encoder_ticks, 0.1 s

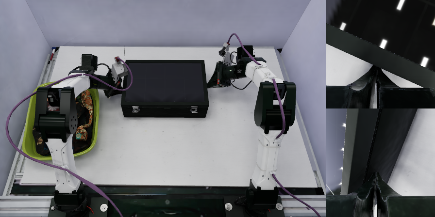R joints 0 132 103 -35 -45 5, 493 -187 71, 32 70 -64, 23 -71 -67, 0. L joints -2 123 86 -23 47 52, 478 185 51, 32 -74 -60, -92 -39 -1, 0. Camera -162 12 949, 52 0 -85, -1 -100 0
2045,3547,3218,1647,1539,2104,0,2026,3450,3023,1789,2583,2642,0

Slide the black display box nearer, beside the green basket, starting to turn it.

2068,3554,3248,1603,1496,2120,1,2011,3446,3027,1800,2651,2633,0
